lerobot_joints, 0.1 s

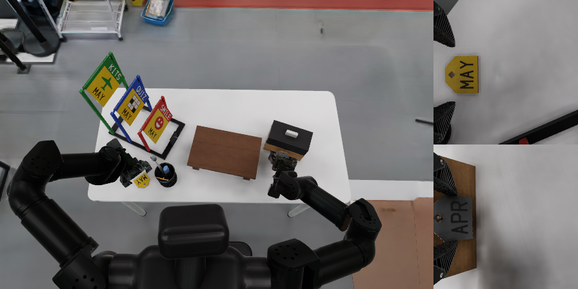R joints -45 -65 78 -102 77 0 48, 502 -366 49, 62 -19 -76, 31 95 1, 64. L joints -114 47 -153 -109 -178 -5 39, 374 280 46, 0 0 -100, 65 -76 0, 76. Camera 35 -48 1315, 37 -1 -93, 2 -100 2
{"right_j1.pos": -45.3, "right_j2.pos": -65.3, "right_j3.pos": 78.4, "right_j4.pos": -101.9, "right_j5.pos": 76.8, "right_j6.pos": -0.4, "right_j7.pos": 48.3, "right_grip.pos": 68, "left_j1.pos": -113.7, "left_j2.pos": 47.0, "left_j3.pos": -153.3, "left_j4.pos": -109.2, "left_j5.pos": -178.5, "left_j6.pos": -5.2, "left_j7.pos": 38.7, "left_grip.pos": 82}

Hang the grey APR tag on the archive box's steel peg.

{"right_j1.pos": -45.7, "right_j2.pos": -64.9, "right_j3.pos": 78.3, "right_j4.pos": -101.0, "right_j5.pos": 76.7, "right_j6.pos": -0.8, "right_j7.pos": 48.0, "right_grip.pos": 57, "left_j1.pos": -113.7, "left_j2.pos": 47.0, "left_j3.pos": -153.3, "left_j4.pos": -109.2, "left_j5.pos": -178.5, "left_j6.pos": -5.2, "left_j7.pos": 38.7, "left_grip.pos": 82}
